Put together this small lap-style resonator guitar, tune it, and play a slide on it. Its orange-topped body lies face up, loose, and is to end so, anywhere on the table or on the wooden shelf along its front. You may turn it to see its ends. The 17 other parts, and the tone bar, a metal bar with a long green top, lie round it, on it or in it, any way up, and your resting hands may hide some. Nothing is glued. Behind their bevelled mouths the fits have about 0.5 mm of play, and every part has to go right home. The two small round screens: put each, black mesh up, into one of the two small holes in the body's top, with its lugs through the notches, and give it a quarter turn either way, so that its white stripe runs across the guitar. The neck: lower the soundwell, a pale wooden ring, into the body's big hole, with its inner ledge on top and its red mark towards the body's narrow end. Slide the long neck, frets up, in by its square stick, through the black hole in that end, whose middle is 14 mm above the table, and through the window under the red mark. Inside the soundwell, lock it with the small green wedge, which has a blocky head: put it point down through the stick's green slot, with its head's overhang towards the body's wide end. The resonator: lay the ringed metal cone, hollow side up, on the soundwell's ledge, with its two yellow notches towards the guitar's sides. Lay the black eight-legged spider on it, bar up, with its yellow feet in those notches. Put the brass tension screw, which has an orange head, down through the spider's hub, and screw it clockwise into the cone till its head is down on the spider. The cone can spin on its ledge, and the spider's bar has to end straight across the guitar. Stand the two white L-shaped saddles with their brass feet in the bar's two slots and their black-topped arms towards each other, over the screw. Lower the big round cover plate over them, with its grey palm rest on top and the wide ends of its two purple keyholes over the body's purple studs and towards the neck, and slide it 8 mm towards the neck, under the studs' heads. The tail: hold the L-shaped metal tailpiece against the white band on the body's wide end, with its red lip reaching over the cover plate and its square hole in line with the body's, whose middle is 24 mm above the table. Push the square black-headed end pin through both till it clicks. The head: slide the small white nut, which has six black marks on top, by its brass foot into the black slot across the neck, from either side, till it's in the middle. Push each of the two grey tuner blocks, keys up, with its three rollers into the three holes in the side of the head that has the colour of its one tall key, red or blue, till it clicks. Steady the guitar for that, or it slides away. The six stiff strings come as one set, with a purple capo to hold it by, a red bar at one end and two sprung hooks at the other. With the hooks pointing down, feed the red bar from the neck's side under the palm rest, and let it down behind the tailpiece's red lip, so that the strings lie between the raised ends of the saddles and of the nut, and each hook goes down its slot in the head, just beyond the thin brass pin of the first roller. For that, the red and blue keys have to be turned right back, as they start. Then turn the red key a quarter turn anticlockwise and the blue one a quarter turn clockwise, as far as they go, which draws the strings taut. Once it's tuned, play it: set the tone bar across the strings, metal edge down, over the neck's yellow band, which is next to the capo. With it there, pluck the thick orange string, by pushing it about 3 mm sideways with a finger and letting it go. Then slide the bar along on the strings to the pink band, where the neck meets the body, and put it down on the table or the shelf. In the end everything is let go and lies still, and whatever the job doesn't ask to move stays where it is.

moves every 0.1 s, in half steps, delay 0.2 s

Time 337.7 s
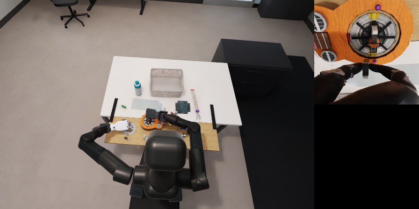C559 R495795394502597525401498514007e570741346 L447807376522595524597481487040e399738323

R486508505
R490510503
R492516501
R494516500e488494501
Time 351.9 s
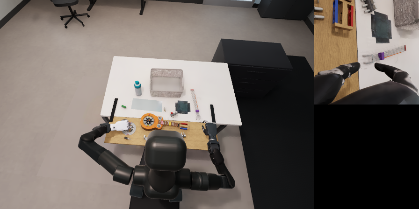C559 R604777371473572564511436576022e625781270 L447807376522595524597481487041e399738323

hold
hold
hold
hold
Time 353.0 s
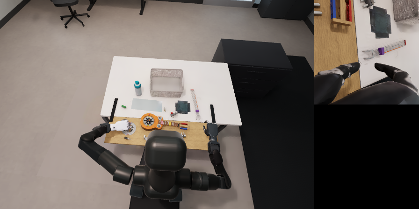C559 R604777371474571565513436576022e622784269 L447807376521595524597481487041e399739323

L504518502
L502516502
L500512502
L500510502
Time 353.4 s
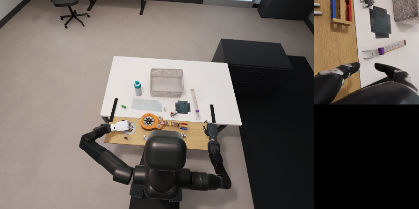C559 R604777371474571565513436576022e622784269 L447810377520595525598482488041e400740324

L500508500e500516494
L500506500e497512492
hold
hold
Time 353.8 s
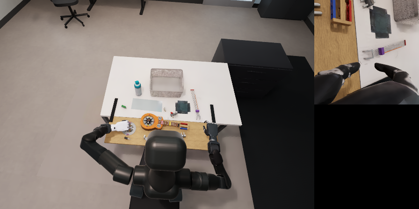C559 R604777371474571565513436576022e622784269 L447811377521594525598482487041e400742324

hold
hold
L502500500500500502466
L502500500500500500466
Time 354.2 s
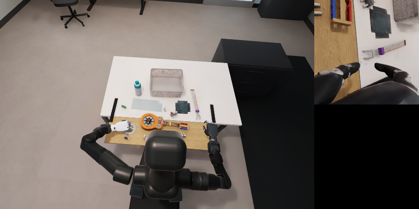C559 R604777371474571565513436576022e622784269 L447812377521594525598482488041e400743323

L500500500500500500489
L500500500500500500491
L502500500500500500491
L500500500500500500491
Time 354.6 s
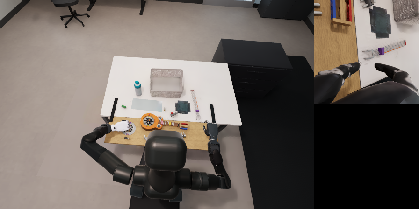C559 R604777371474571565513436576022e622784269 L446812378520595525598483488022e400742323

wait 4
L500486502
L500472502
L500468500
L498462504
L498474504
L500486504
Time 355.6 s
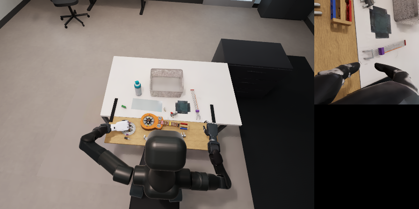C559 R604777371474571565513436576022e622784269 L446808377519595524598483488022e399740323

L500494504
L502494504
L500494502
L500494502
L500496502
hold
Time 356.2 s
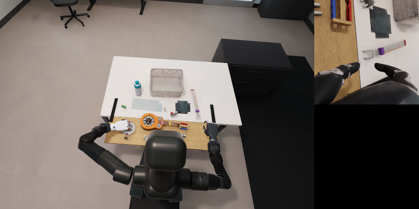C559 R604777371474571565513436576022e622784269 L446807377520595525598483487022e398739322

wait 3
L514480505
L529460510
L550436518
L562422523504504498490
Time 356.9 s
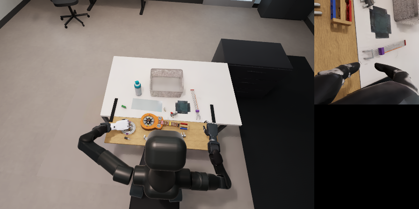C559 R604777371474571565513436576022e622784269 L449804378519595524598483488022e398736323

L578420526504508498490
L585422529504508500490
L582442528504506500490
L582458524504506498490
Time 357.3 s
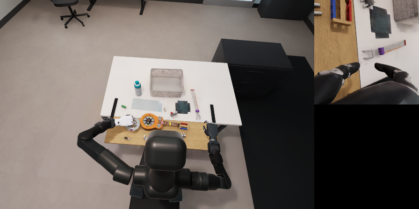C559 R604777371474571565513436576022e622784269 L461790382519595524598483487022e400730326

L572472518502506498490e538480543
L572486520502506500490e544484547
L570496525502506502490
L562500521
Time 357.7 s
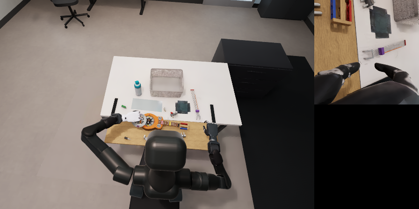C559 R604777371474571565513436576022e622784269 L475785387521595524597482485022e406728333

L548510518
L539516515502502500490
L531518514
L525516510e528502522
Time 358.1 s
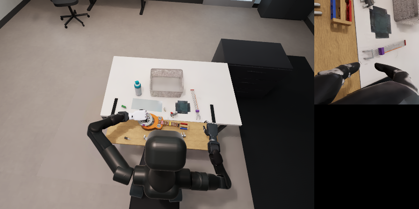C559 R604777371474571565513436576022e622784269 L486785390522595524597482482022e413728339

L517510507e521494516
L506514502
L504512504
L502516502
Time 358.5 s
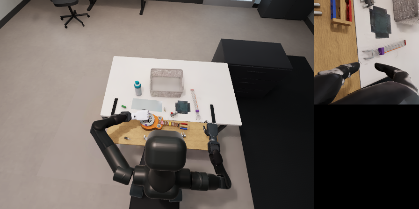C559 R604777371474571565513436576022e622784269 L489788391521595523597483482022e417729342

L502520500500502500490
L502520500
L500520500
L500514500
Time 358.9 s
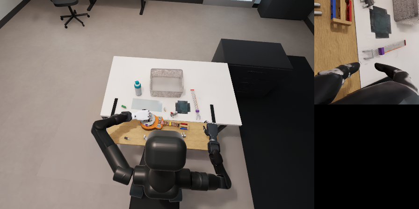C559 R604777371474571565513436576022e622784269 L490790391522595524597482482022e418730343

L500508500e506498506
L500504502e506494504
hold
L502498504
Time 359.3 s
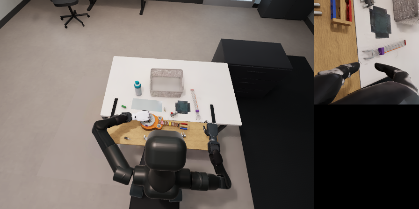C559 R604777371474571565513436576022e622784269 L489793390521595523597483481022e418731343

hold
hold
hold
hold
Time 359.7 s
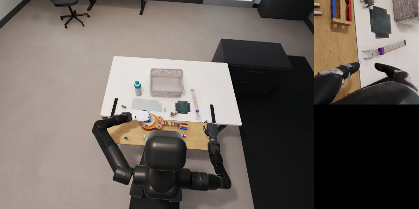C559 R604777371474571565513436576023e622784269 L490792391522595523597483481022e419731344

hold
L500502502502500498490
L502502504
L500510502
L502514500
L500516500
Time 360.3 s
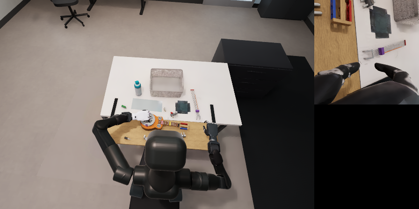C559 R604777371474571565513436576023e622784269 L490792392523594525596482481022e419731344

L500518498
L500518498
L500516498
L498510498
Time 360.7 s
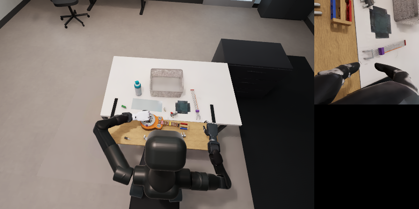C559 R604777371474571565513436576023e622784269 L490795392523594525596481481022e420733344

L498506498
hold
hold
hold
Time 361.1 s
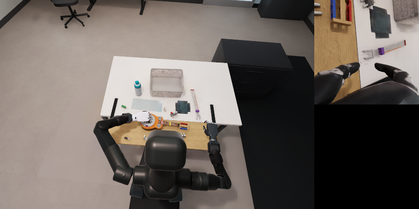C559 R604777371474571565513436576023e622784269 L490797391523594524596481482022e420734344

L500504500498498500490
L500506500
L500508500
L500506500
L500508500
L500508500
L500510500
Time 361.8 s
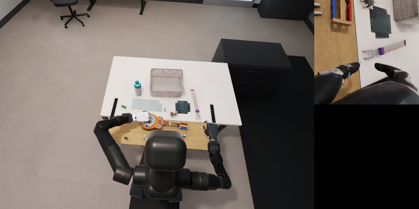C559 R604777371474571565513436576023e622784269 L490797392523594524597481482022e420735344

L500510500
L500506498
L500504500
L500504500
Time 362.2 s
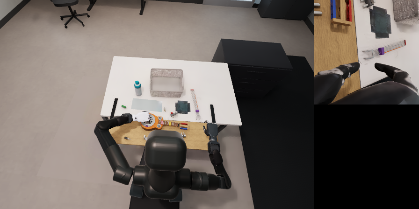C559 R604777371474571565513436576023e622784269 L490798392523594524596481482022e421735344

L500504498
L500506498
L500504498
L500500500
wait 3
L498498498
L496496498
L496498496
L496502494
L498504496
hold
L500502500
L500504500
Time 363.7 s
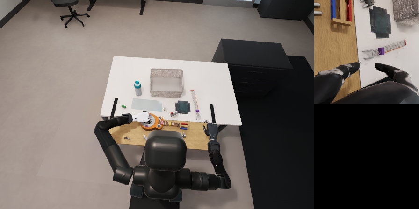C559 R604777371474571565513436576023e622784269 L490798391523594524597481482022e420735344

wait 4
L500502500
hold
L506500500
L510496501
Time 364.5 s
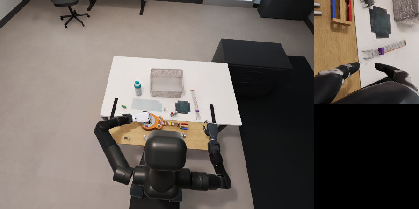C559 R604777371474571565513436576023e622784269 L489799391523594524597481482022e420736344

L512496501
L512498501
L514500499
L514500497
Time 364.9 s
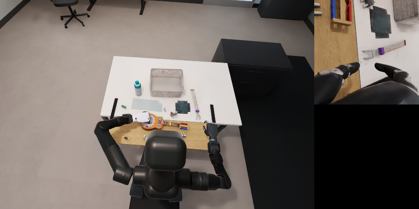C559 R604777371474571565513436576023e622784269 L490799392522594524597482482022e421736344

L512502497
L512502497
L510500497
L510500497
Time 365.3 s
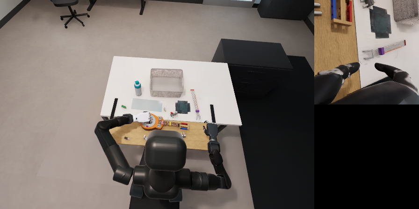C559 R604777371474571565513436576023e622784269 L491799392522594525597482483022e421736344

L510500497
L510500497
L510500497
L510502497
L506500496
L502498494
L506498494
L508498495
L508498497
L508498497
L508500497
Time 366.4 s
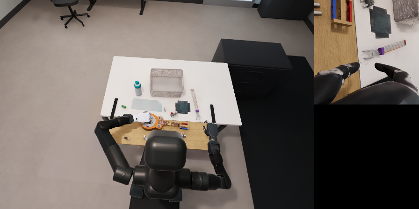C559 R604777371474571565513436576023e622784269 L491799391522594525597482483022e421736344

L508498497
L506498498
L504498498
L504500498
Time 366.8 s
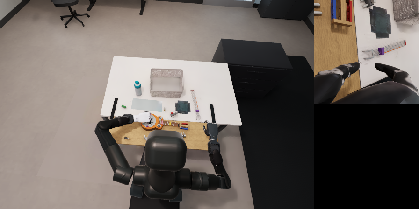C559 R604777371474571565513436576023e622784269 L492799391522595524597482483022e421736345

L504498498
L504498498
hold
hold
L504500498
L506500498
L504500498
L504500498
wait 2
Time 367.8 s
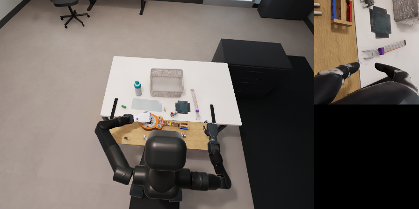C559 R604777371474571565513436576023e622784269 L492799391522595524597482483022e421736345

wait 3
L498502498500500500524
L494506496500500500524
L494504498500500500513
L490504505
L490502505
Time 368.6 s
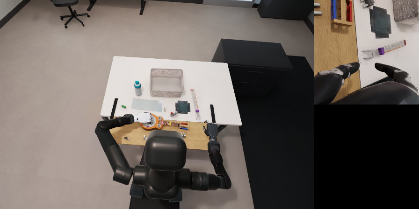C559 R604777371474571565513436576023e622784269 L493799390523594524597481482036e421736345

L490502505
L490502505
L490502505
L491500507
L494500504
hold
R482502495509490493522 L492476497500498498492
R463506491519478484522 L483452493498496496492
R457516485519476482512 L459462485491486491500
R455524484517476483500e470528470 L442478481487476485500
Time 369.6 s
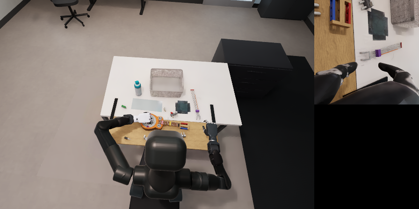C559 R600775370473567569503429570040e621785267 L491796389524594523597480483034e418735343

R451524484517476483500e468528474 L434502473483472485500
R451522486519478486500 L433518467479472486500
R449522488519476486500 L441518469477472486500
R445524486517474485500 L447516470477472486500
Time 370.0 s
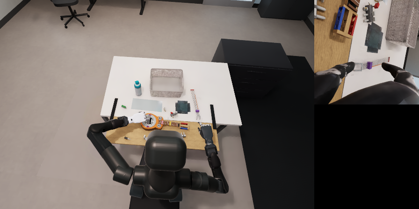C559 R591777367469560574482420557042e618788263 L481793385531593518595468503033e409733336

R443522488519474482500 L451516470477474488500
R441518491519474482500 L453520470475474488500
R441520491519476484500 L455520469475474490500e466512455
R439518493521476484500 L455520469475474490500e468512454
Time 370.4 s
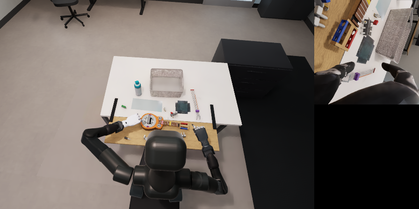C559 R579781365463553576462417540042e616789262 L472795380538592510588460526033e402734328

R437518493519474484500e516488529 L455518467473474488500
R437516493519474484500e521482536 L455520467473474490500
R443516492522474478500 L457520467473476490500
R443514494522474480500 L459520467473476490500
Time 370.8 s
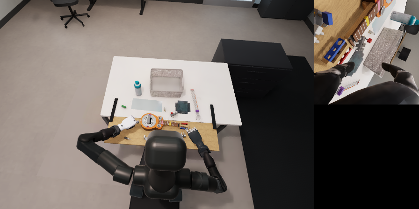C559 R566785362454547575448417519042e616790266 L464797375545589501578460548033e397735320

R439516495521474482500 L459520467471476490500
R437514495521474482500e502494548 L459520467471478490500
R435514495521474484500e502492552 L457518467471478492500
R437512495523474482500 L459518465471478492500
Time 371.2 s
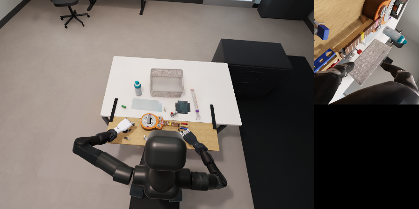C559 R554789360446542573435424496042e617789273 L456801370552585493565466568033e393734314

R440510497523476482500 L461520465471478492500
R440508497525476484500 L461522465471478492500
R436508497525474484500 L465524463471478492500
R436510497523474482500e485492561 L465524463471478492500
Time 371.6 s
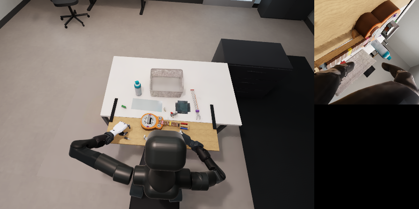C559 R543792358439538570428436472042e615788282 L448804364559579487550477584033e390733309

R434508497523474484500e485488563 L469528462471478494500
R433508495523474482500 L473530462472478496500
R433508495525474482500 L491538467478484496500
R431506495525472484500 L506544471484490497500
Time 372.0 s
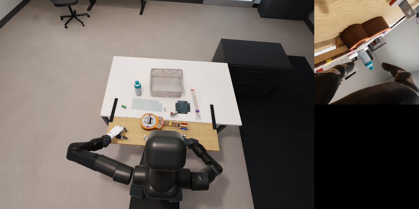C559 R530796356432536564428451451042e612787293 L443808358566573482534492594033e389732306

R429510496523474484500 L509532481490496499500e500524496
R427508496523474484500 L507514489e500516494
R427510494523472484500e466472575 L502504496
R425510496525472484500e462466579 L500502496
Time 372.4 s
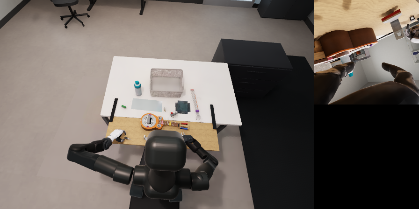C559 R517799354425536556434470431042e606786304 L443813355568571481529498596033e389735305

R426512498525474482500
R426510498523474484500
R447504494515482491500
R454504498513486491500e468472547
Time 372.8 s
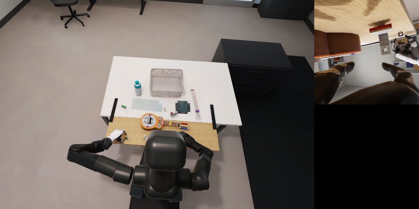C559 R504803353420537548445489417042e598782316 L443814355568571480529499596033e389735305

R456510498513486491500e468468547
R458508499513486491500
R462502499511488493500
R470506500508492495500
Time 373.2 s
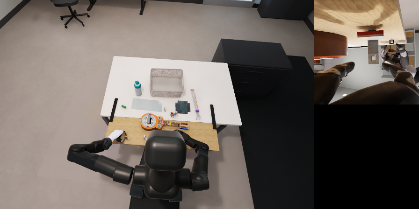C559 R496805352419538543452498412042e591778323 L443814355568571480529499596033e389735305

R478508504504494498500
R484510501e481486518
R484508503504498498500e483484517
R486508505504498496500
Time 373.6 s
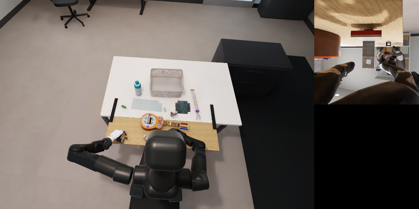C559 R491807352417539541456502410042e586777326 L443814355568571480529499596033e389735305

R486506505504498498500
R486506501
R492504501
R496502500
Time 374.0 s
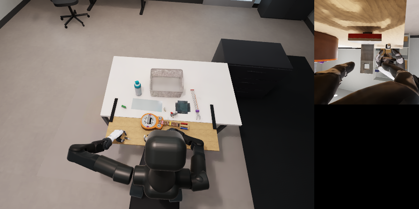C559 R489808353418539541456504410042e584776328 L443814355568571480529499596033e389735305

hold
hold
hold
R494504502502496500500 L502508500500498500500
